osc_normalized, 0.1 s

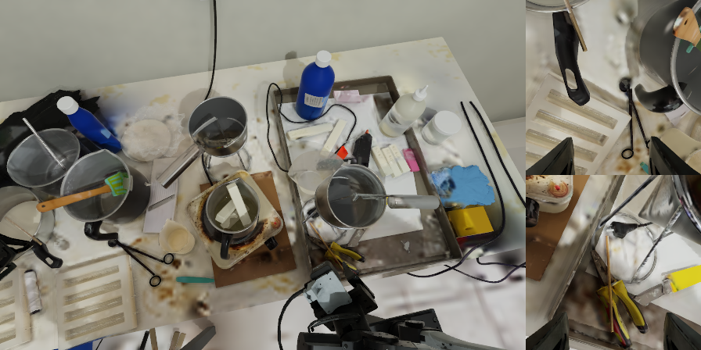R 168 -152 160, 72 -11 -68, 29 -85 44, 60. L 323 454 223, 30 -10 -95, 60 -75 27, 49. Camera 180 4 794, 35 -8 -93, -20 -98 1

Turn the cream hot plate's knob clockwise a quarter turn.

[0.006, 0.061, -0.057, -0.029, -0.019, 0.019, -0.13, 0.016, 0.035, -0.026, -0.025, 0.012, 0.050, 0.11]
